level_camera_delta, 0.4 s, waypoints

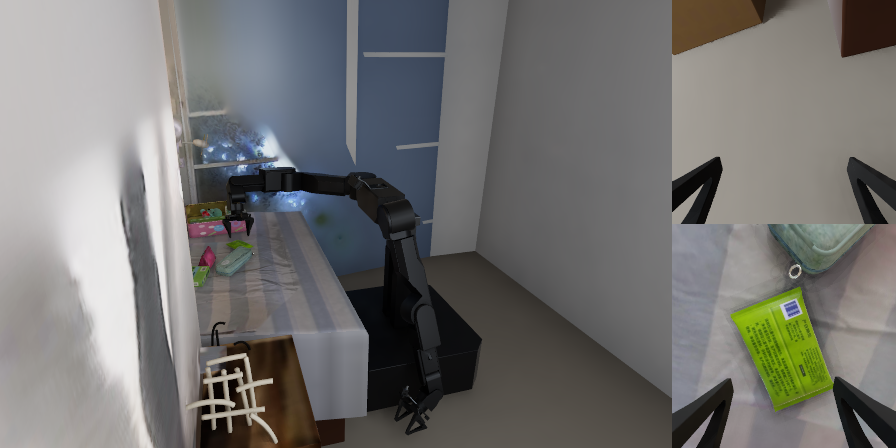R -429 733 1726, 5 96 -27, -86 -9 -50, 78. L 251 1288 1202, -71 58 -40, -25 32 91, 99. Base. Camera 796, 0 37 93, 100 0 0

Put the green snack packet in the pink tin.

R501520488513492503520 L500500500 B500500500
